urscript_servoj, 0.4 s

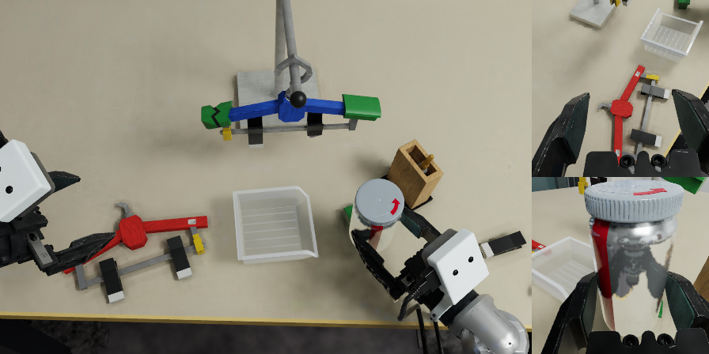R joints 5 -23 -5 -12 18 5 40, 309 -130 93, 79 61 -6, 62 -78 9, 53. L joints -18 65 14 -20 -34 56 -62, 292 181 171, 53 -64 -55, -80 -60 -7, 71. Camera 68 -2 670, 46 0 -89, 0 -100 0
servoj([0.0853, -0.3944, -0.0937, -0.2027, 0.3130, 0.0848, 0.7011]) # right
rq_move(91) # right
servoj([-0.3199, 1.1431, 0.2404, -0.3531, -0.5984, 0.9806, -1.0784]) # left
rq_move(34) # left

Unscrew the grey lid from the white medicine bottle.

servoj([-0.0722, -0.5246, -0.0395, -0.1594, 0.3089, 0.0784, 0.8796]) # right
rq_move(217) # right
servoj([-0.3792, 1.0529, 0.1281, -0.3750, -0.5598, 0.6930, -1.1722]) # left
rq_move(37) # left
